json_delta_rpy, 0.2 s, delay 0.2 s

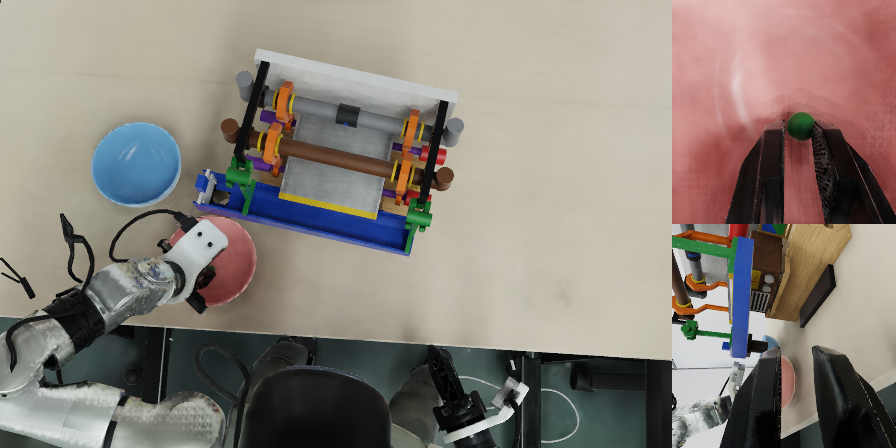R 142 -124 102, 87 47 -12, 0 -24 -97, 17. L 223 204 27, 33 -24 -91, -58 -81 0, 15. Camera 77 -5 940, 26 3 -97, 13 -99 0

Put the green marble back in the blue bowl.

{"left": {"position": {"x": 0.8, "y": 15.3, "z": 22.0}, "rotation": {"roll": 1.6, "pitch": 0.2, "yaw": -0.7}, "grip": 0.00}}
